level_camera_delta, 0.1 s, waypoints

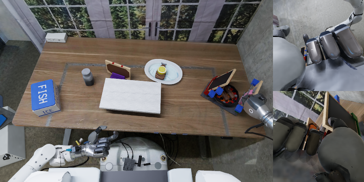R 605 782 422, 53 24 81, 81 12 -57, 8, tips -49 -151 232, -50 -168 231, -25 -143 134, -4 -144 128, 9 -151 122. L -111 777 243, 44 -87 21, 86 34 -39, 35, tips -84 136 223, -82 179 223, -40 140 131, -21 144 128, -4 149 121. Camera 986, 1 86 50, 100 -1 0

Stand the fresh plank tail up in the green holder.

R499501500500500499528t498504502i498496502 L500500500500499500503t500500500i501499500r500500500l500500500
